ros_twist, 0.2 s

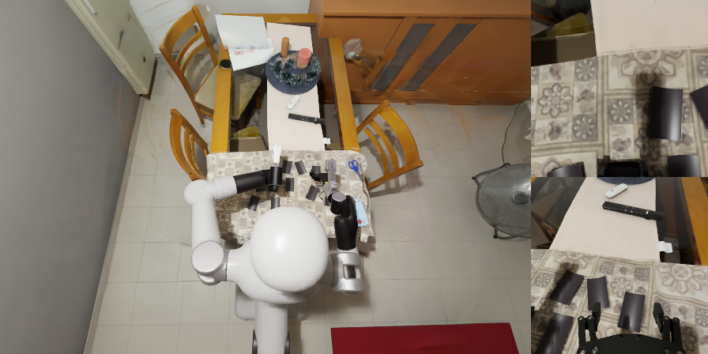R 462 -216 138, 79 15 -59, 18 -98 0, 69. L 451 14 31, 30 0 -95, -1 -100 -1, 48. Camera 40 51 1278, 31 1 -95, 5 -100 1

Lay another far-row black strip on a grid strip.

right_twist: {linear: {x: 0.000, y: 0.000, z: 0.000}, angular: {x: 0.00, y: 0.00, z: 0.00}}
right_gripper: {position: 0.069}
left_twist: {linear: {x: 0.006, y: -0.010, z: -0.031}, angular: {x: 0.00, y: 0.00, z: 0.00}}
left_gripper: {position: 0.042}
